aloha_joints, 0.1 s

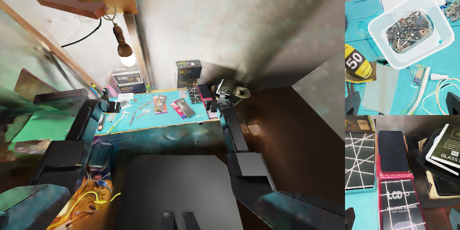R joints -6 8 1 -85 -1 -1 34, 613 -262 122, 85 -8 -53, -1 -99 12, 99. L joints 13 -30 -3 75 25 -4 -60, 582 419 100, 48 9 -87, 2 -100 -9, 90. Torso joints 260. Base. Camera 220 25 634, 50 0 -87, -1 -100 0
[0.231, -0.525, -0.050, 1.317, 0.430, -0.067, -1.046, 0.90, -0.112, 0.138, 0.015, -1.492, -0.016, -0.012, 0.594, 0.99, 0.260, 0.000, 0.000, 0.000]

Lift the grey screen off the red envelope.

[0.237, -0.486, -0.080, 1.339, 0.412, -0.053, -1.057, 0.91, -0.112, 0.138, 0.015, -1.492, -0.016, -0.012, 0.594, 0.99, 0.260, 0.000, 0.000, 0.001]
